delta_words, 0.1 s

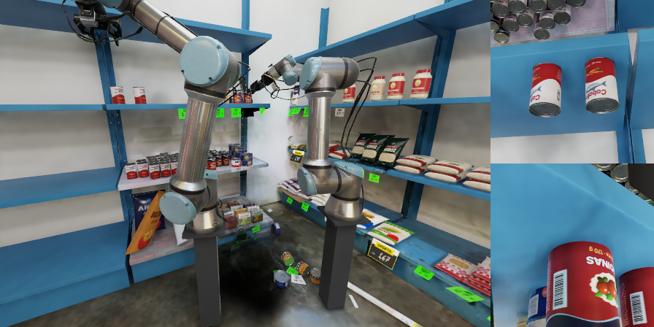R 32 -102 1414, -77 53 36, -42 0 -91, 64. L -545 -257 908, -25 53 81, -96 0 -29, 66. Camera 794, 0 26 97, 100 1 0

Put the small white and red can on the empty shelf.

R right 21 up 22 near 15 tipaway 1 cw 2 tipright 1 open 13 L right 0 open 1
